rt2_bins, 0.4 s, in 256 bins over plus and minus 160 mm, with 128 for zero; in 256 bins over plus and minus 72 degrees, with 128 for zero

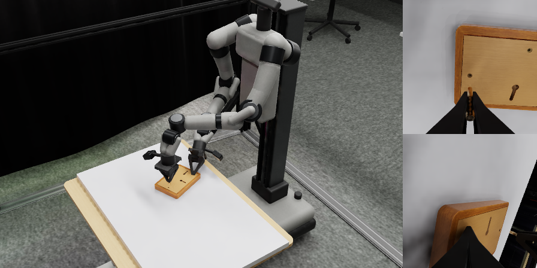R 382 70 29, 61 51 -60, 46 39 80, 0. L 514 90 67, 0 1 -100, -91 -43 0, 6. Camera 1241 1370 1292, -47 -68 -56, -82 57 0

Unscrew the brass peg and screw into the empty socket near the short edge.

0 128 128 128 128 128 128 255 129 131 123 128 128 128 255
